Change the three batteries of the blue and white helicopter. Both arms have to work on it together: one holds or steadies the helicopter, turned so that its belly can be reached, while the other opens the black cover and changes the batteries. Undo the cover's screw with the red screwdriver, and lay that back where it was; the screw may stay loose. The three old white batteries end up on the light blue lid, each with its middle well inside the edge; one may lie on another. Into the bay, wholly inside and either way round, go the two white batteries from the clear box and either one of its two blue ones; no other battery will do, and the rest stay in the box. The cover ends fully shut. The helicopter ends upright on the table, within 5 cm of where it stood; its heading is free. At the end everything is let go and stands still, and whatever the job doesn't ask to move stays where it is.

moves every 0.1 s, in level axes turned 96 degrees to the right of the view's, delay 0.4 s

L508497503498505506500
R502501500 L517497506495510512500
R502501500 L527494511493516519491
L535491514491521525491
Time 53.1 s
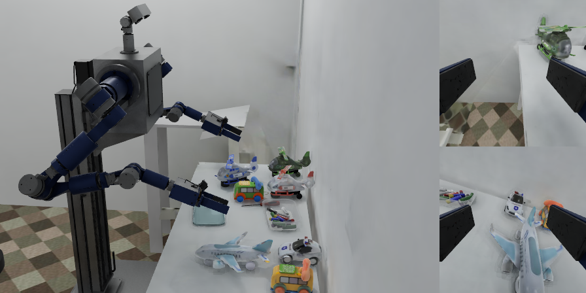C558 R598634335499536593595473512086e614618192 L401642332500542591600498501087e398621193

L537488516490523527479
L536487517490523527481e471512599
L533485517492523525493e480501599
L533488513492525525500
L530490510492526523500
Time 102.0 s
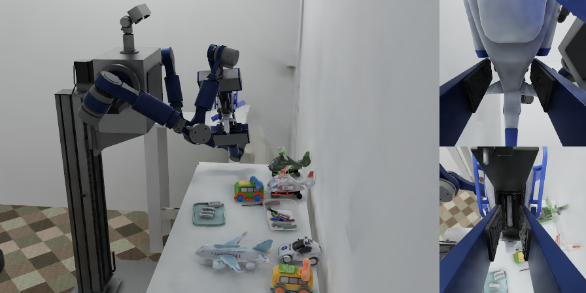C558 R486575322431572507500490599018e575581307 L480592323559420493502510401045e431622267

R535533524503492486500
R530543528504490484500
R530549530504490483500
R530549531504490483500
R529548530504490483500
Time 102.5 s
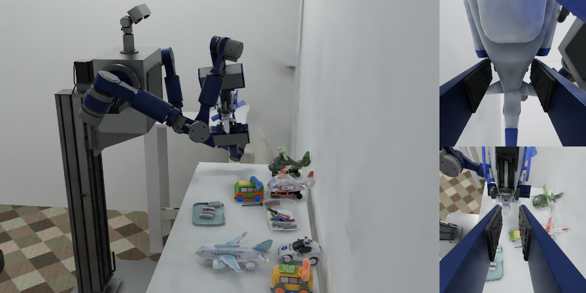C558 R505578327440580504488487598018e584577310 L480592323559420493502510401045e431622267

R529548530503490483500
R529548531504490483500
R530549531504490483500
R529549530504490483500
R529548531504490483500
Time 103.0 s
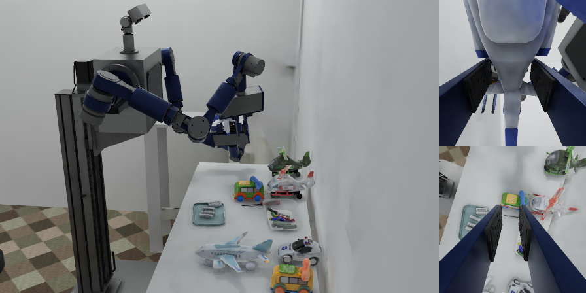C558 R521605344469595501464487592018e591574311 L480592323559420493502510401045e431622267

R529548531504490483500
R529548530504490483500
R527547528504490484500
R525547527504491486500
R518546521503494490500e479510495
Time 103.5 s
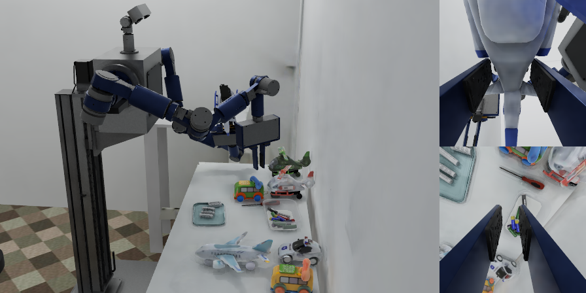C558 R538634363503600507442496581018e588573311 L480592323559420493502510401045e431622267

R511544515501497494500
R504536509500498497500
R501529504
R501516502
R500503500
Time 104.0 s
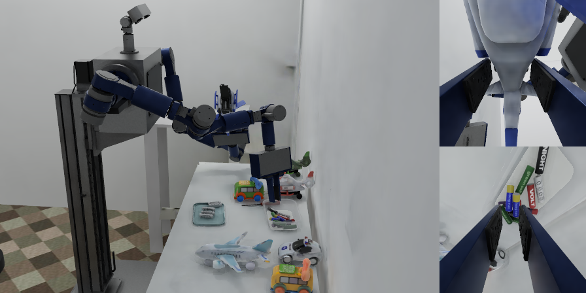C558 R549657374521597513432504574018e580574310 L480592323559420493502510401045e431622267

hold
hold
hold
hold
R499503502501501499500
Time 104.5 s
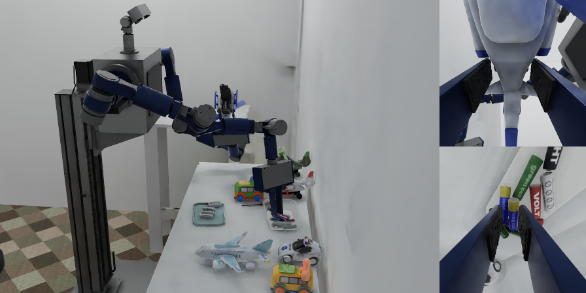C558 R549664375521597513432505573018e571572309 L480592323559420493502510401045e431622267

R498507504501502497500
R498508503501501497500
R500507501
R498505502
R498503503
R497502504500501500500
R498502504500501501500
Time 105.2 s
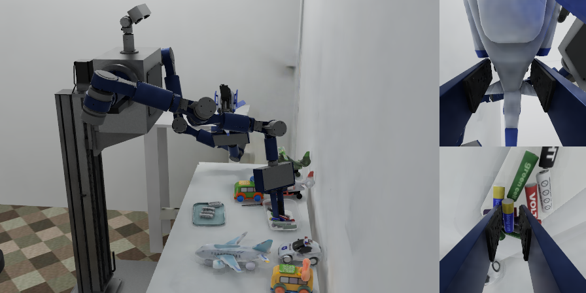C558 R548667377525596515433505574018e565569308 L480592323559420493502510401045e431622267

R498504502
R500505501499500501500
R500503500
hold
hold
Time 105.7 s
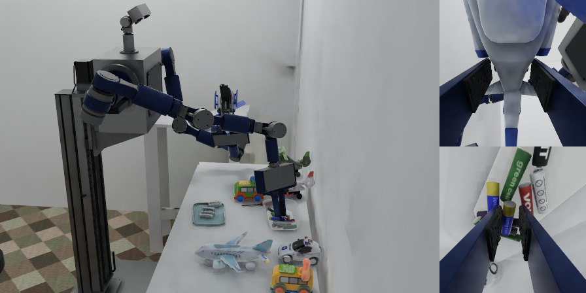C558 R547668378523596515434504575018e564572307 L480592323559420493502510401045e431622267

hold
hold
hold
hold
hold
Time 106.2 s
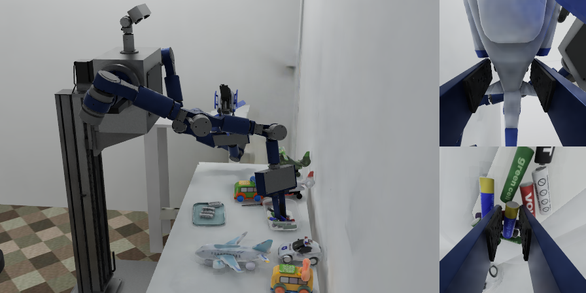C558 R548669379523596515434504575018e563574307 L480592323559420493502510401045e431622267

hold
hold
hold
hold
R500500500500500500482
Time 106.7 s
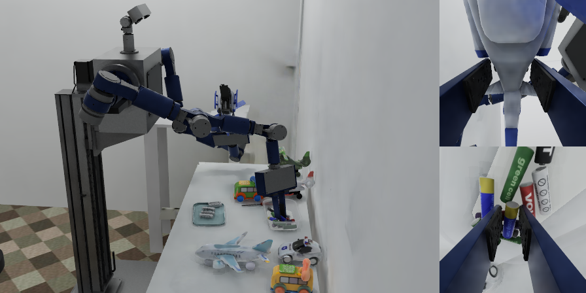C558 R548669379523596515434504575018e563574307 L480592323559420493502510401045e431622267

R500500500500500500482
R500500500500500500488
R500500500500500500488
R500500500500500500488
hold
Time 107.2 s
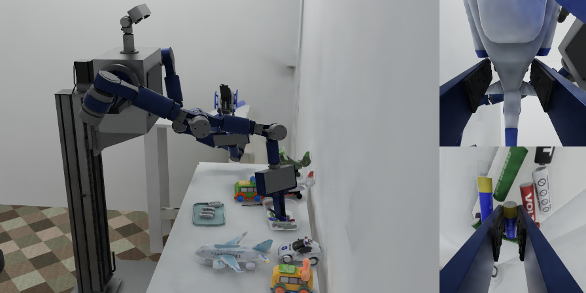C558 R548669379523596515434504575013e563574307 L480592323559420493502510401045e431622267

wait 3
R498493499
R497485498
R496467497
R497451497
R490446489500504506490e531559494
R484442483499506510490e545603494
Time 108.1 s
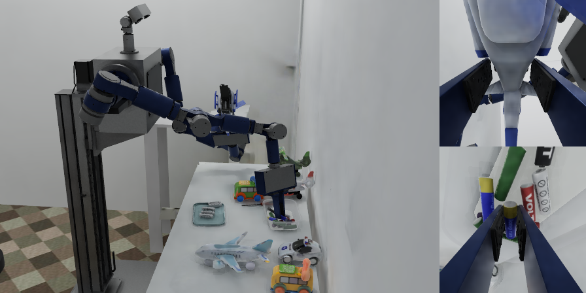C558 R547666378523596514434505575013e563567307 L480592323559420493502510401045e431622267

R473440473497507516490e548636493
R460430468498508521490e538656487
R451418469500509524490e519673481
R447407475502511527490e495683473
R451402481504514528490e466688466
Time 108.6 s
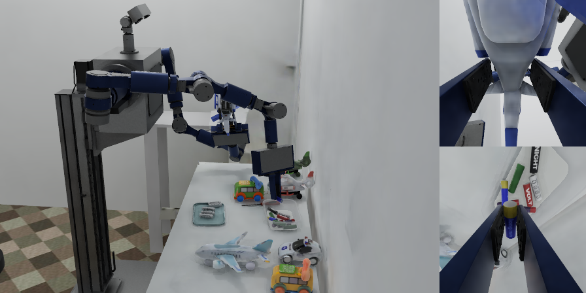C558 R545647368517598506441505581013e572540311 L480592323559420493502510401045e431622267

R463417479502513524490e427695462
R474444471497510518490e389710463
R476453470496510516490e363722465
R475453470497510516490e341732467
R474451468497510516490e319739469
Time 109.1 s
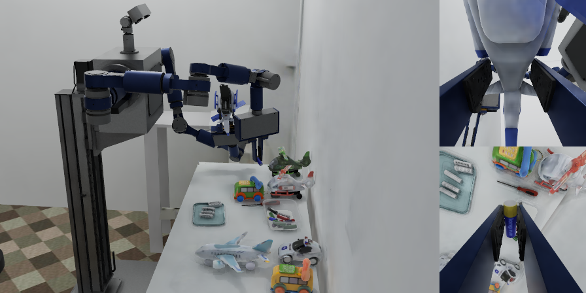C558 R525614353482598504458489590013e598528312 L480592323559420493502510401045e431622267

R474452469496509516490e296747472
R475453470496509516490e274753474
R475456471496510516490e253758476
R474458472497509515490e232762477
R472468476497507512490e215769476
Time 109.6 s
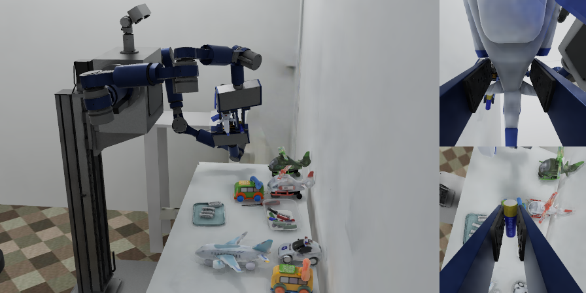C558 R511588336453588503479486597013e612516305 L480592323559420493502510401045e431622267

R471478480498506510490e200776475
R468496488499504506490e197787470
R466512493499501503490e195797464
R472515496e203801456
R480513498e214800446
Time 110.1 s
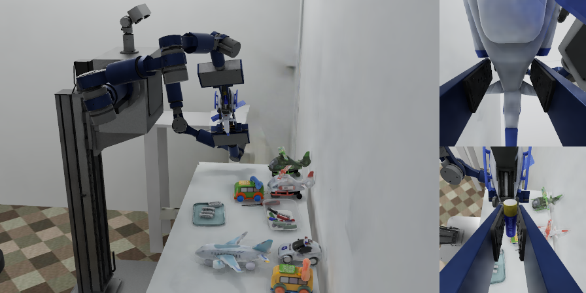C558 R496569322433574507499490599013e616509300 L480592323559420493502510401045e431622267

R489507499e222796441
R497502499e229793437
Re232792436
Re232792436
R495505500501501500490
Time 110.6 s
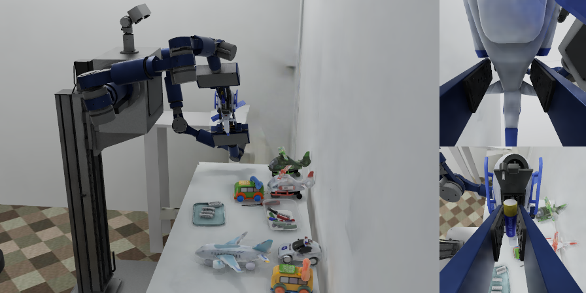C558 R483575320431572507499490600013e608511303 L480592323559420493502510401045e431622267

R490509501
R489509500
R490507500501500500490e487488495
R492507501e487485493
R493505501
R496503500
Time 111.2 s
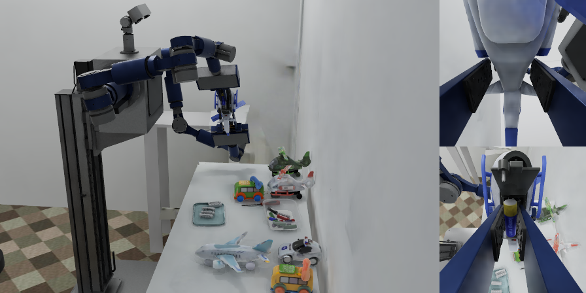C558 R480577320431572508501489599013e605510304 L480592323559420493502510401045e431622267

hold
R500500500500500500514
R500500500500500500505
hold
hold
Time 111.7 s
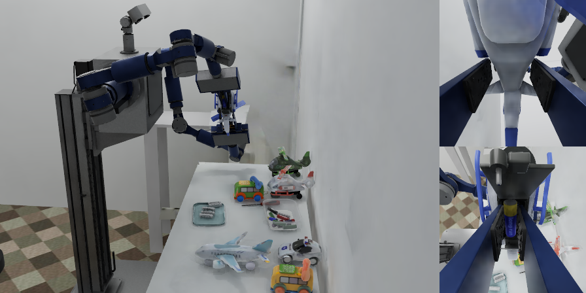C558 R477579321431572509501488599013e601507303 L480592323559420493502510401045e431622267

hold
hold
hold
hold
hold
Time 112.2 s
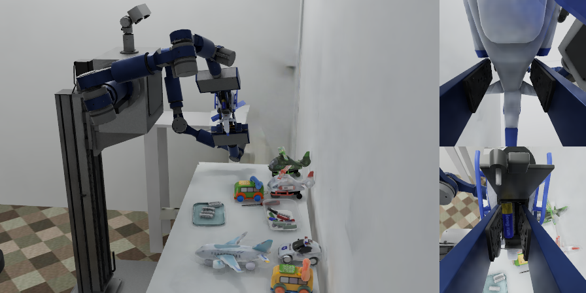C558 R477579321431572509501488599018e603507301 L480593323559420493502510401045e431622267

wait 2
R512491499
R524482498
R534475500
R541472501e537483477
R540489510502497496500e527488482
R536506518504494493500
R530527524506490490500
R526540529507488488500
R523546531507487486500e481504510
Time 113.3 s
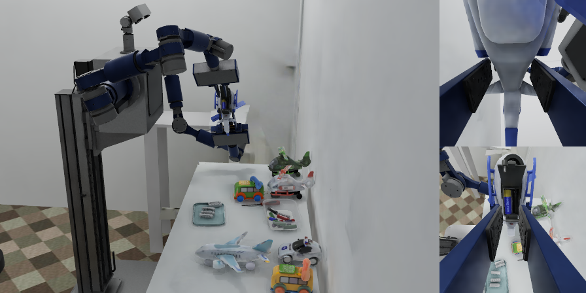C558 R497570323433574508496486599018e614504297 L480593323559420493502510401045e431622266

R521547531508487486500e475501509
R521547531508487486500
R521548531508486486500
R521548531508486486500
R522548532508487486500e474515512
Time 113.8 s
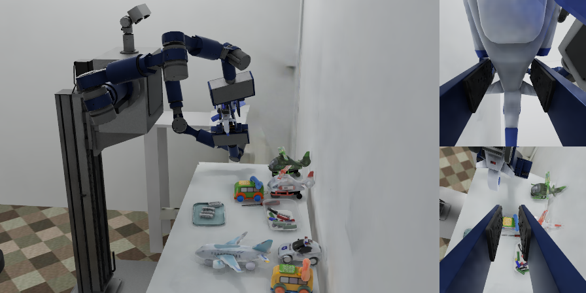C558 R509589337449586506472476593018e611509301 L480593323559420493502510401045e431622266

R522549532508487486500e473516511
R521547531509486486500
R521547531508486486500
R521548531508487486500
R521548532508487486500
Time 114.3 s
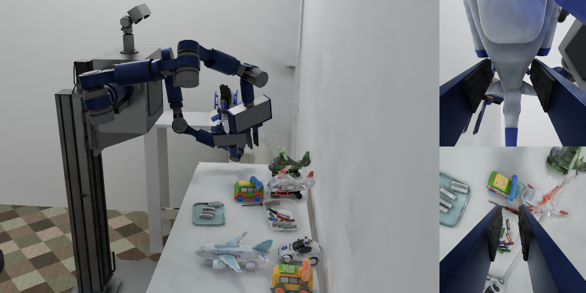C558 R522616355472595510442475577018e599518308 L480593323559420493502510401045e431622266

R521549530508486486500
R519548529507488488500
R516546526506490489500
R509543520504493493500
R503543513502496497500
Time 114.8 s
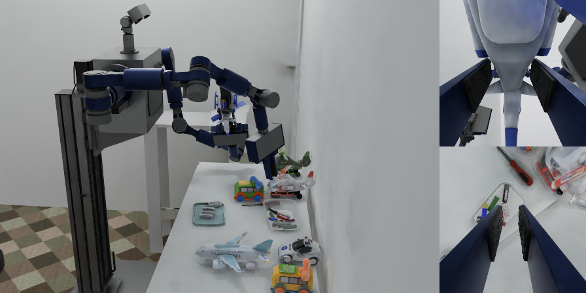C558 R534641373494597522418483555018e586533313 L480593323559420493502510401045e431622266

R500535508
R499527505
R499514502
R499505499
hold
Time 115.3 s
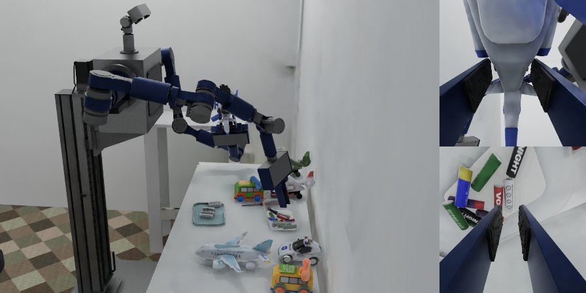C558 R539664383503596528411489544018e578550315 L480593323559420493502510401045e431622266

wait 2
R499503501499500499500
R498506501
R498507500499500498500
R498506500
R496503501
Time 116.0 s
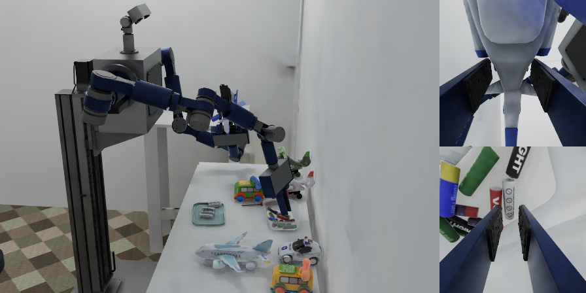C558 R539668384503596528411490544018e575556314 L480593323559420493502510401045e431622266

R495501501
R494501501
R494501500
R496501499
R498501499
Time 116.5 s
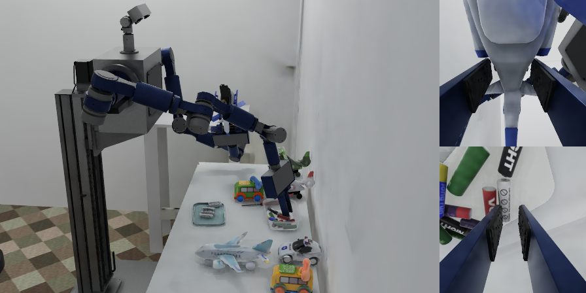C558 R537669386505596528411492544018e570560313 L480593323559420493502510401045e431622266

hold
hold
hold
hold
hold
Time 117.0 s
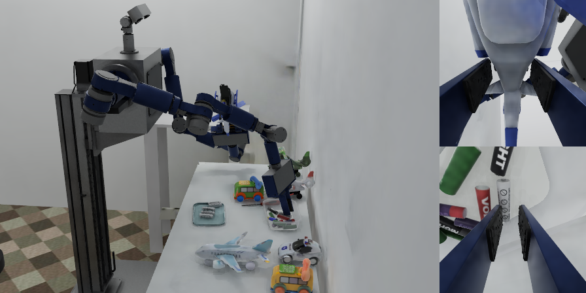C558 R536669386505596528411492544018e569561313 L480593323559420493502510401045e431622266

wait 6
R502500496500502500500
R505498494500503501500
R503502496
R502505499
R500505499
R500505499
R499505499
R500504500
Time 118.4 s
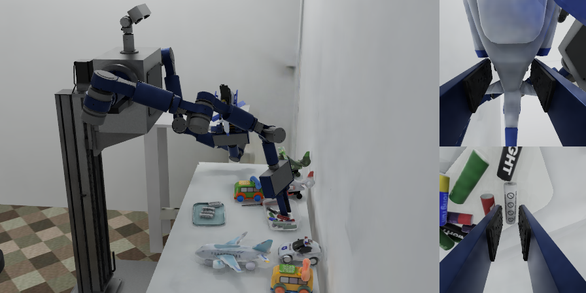C558 R537670384505596527412491547018e571560313 L480593323559420493502510401045e431622266

R500502500500500500482
R500501500500500500482
R500501500500500500488
R500500500500500500488
R499500499500500500488
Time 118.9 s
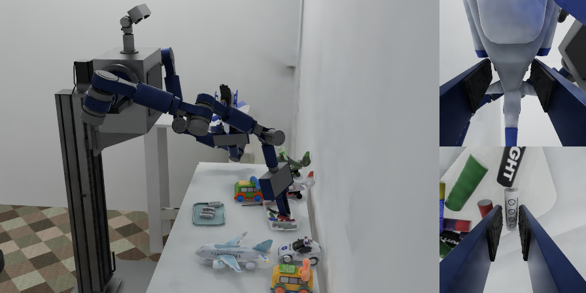C558 R537672384505596527412491547013e571561313 L480593323559420493502510401045e431622266

R499501499
hold
hold
hold
R500493498
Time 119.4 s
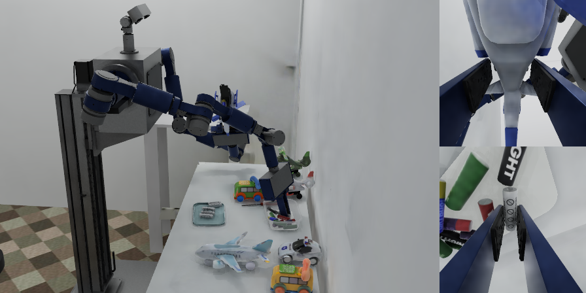C558 R536672384505596528412491547013e571561313 L480593323559420493502510401045e431622266

R500485496
R499467495
R500452497
R494447488499504504490
R489446481497509507490
R485448475495512509490
